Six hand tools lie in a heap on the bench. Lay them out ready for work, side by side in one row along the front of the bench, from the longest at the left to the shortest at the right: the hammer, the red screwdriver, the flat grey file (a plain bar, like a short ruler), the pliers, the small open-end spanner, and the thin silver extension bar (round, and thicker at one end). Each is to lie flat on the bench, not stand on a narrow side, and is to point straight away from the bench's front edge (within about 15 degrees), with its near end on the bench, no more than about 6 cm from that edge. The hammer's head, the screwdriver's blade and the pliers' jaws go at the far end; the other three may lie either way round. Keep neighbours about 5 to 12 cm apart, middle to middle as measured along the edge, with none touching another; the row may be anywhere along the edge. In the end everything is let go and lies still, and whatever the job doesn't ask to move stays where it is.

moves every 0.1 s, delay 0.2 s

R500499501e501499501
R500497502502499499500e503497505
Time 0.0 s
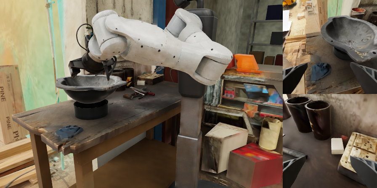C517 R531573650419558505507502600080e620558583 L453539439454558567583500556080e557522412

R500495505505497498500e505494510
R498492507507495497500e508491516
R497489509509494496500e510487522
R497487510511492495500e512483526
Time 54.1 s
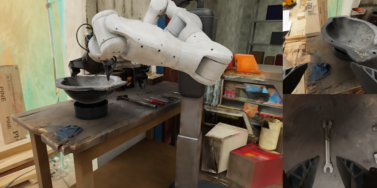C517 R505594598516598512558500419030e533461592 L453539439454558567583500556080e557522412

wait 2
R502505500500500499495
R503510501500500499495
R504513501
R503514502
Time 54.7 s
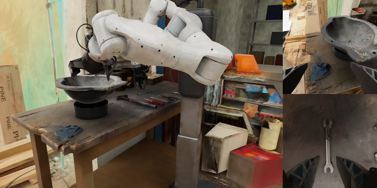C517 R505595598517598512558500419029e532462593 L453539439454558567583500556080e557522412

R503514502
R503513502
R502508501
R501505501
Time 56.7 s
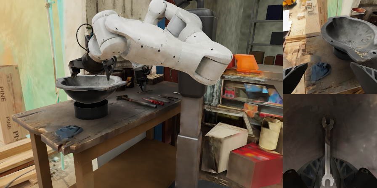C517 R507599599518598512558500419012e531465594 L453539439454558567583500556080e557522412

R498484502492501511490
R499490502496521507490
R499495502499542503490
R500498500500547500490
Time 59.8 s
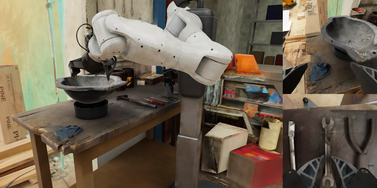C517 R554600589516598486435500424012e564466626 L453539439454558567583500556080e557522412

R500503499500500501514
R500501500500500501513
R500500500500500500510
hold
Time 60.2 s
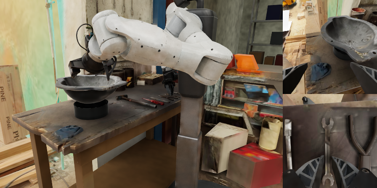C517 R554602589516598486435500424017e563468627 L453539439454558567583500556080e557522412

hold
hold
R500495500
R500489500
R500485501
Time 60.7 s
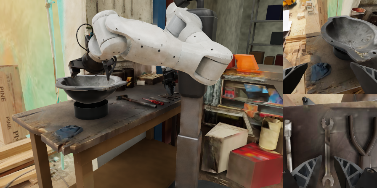C517 R554602589516598486435500424021e563467627 L453539439454558567583500556080e557522412

R499485501
R498485501501500501529
R499485501500500501529
R499485500500500500517
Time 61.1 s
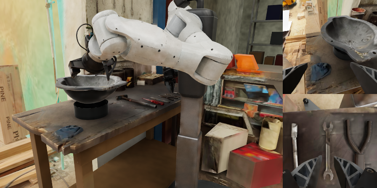C517 R554596589516598486435500424027e566463625 L453539439454558567583500556080e557522412

R498486501
R498491501
R499497501
hold
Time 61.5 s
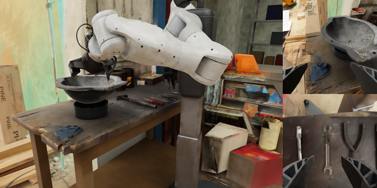C517 R554591589516598486435500424048e570458624 L453539439454558567583500556080e557522412

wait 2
R493494500501500501500e503497499
R475480499503501503500e509492497
R456461496504501505500e515486495
R450449492504500506500e520484494
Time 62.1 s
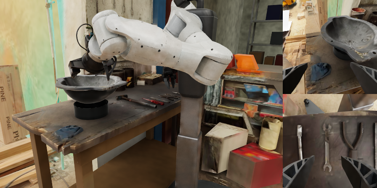C517 R552588589516598488435501424048e571457623 L453539439454558567583500556080e557522412

R456448492503499507500e520485494
R473463494502499506500e516489495
R487483498501499503500e508495498
R496495499
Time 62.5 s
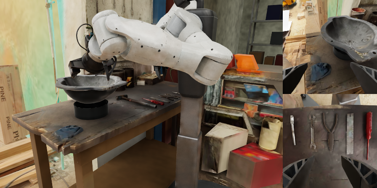C517 R536570586510599493435501424048e577451621 L453539439454558567583500556080e557522412

hold
hold
hold
hold
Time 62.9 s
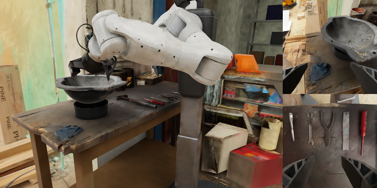C517 R534567585509599493436500423048e579450621 L453539439454558567583500556080e557522412

hold
hold
hold
hold
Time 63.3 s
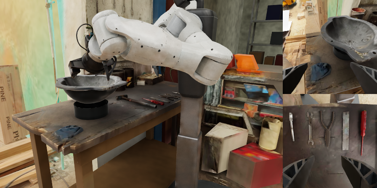C517 R534567585509599493436500424048e579450621 L453539439454558567583500556080e557522412

hold
hold
hold
hold
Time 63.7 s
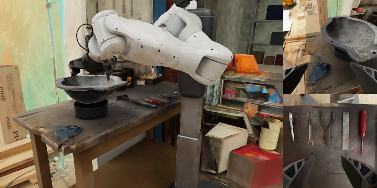C517 R534567585508599493436500424048e579450621 L453539439454558567583500556080e557522412

hold
hold
hold
hold
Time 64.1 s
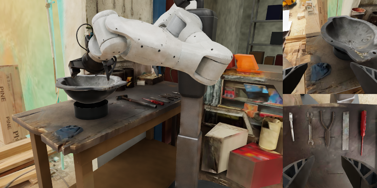C517 R534567585508599493436500424048e579450621 L453539439454558567583500556080e557522412

done
